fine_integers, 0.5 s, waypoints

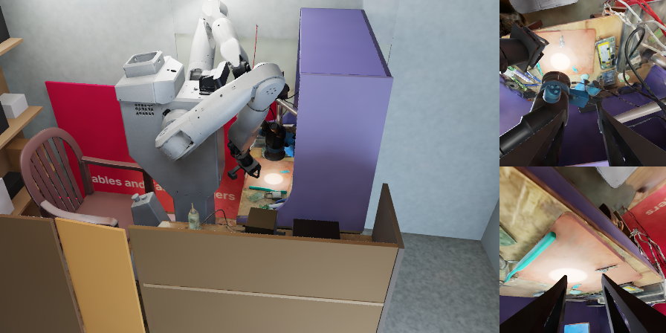R 278 52 46, 32 30 -90, -64 77 3, 47. L 286 166 305, 36 4 -93, 14 99 9, 47. Camera 433 -1598 1219, -9 82 -56, 99 11 0
27781,5174,4603,-9128,25574,2512,4713,28631,16617,30536,2141,27679,903,4736

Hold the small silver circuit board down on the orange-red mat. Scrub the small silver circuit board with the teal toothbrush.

28440,3246,4997,-6264,26758,2165,4244,25963,15595,24402,3033,28343,927,4219
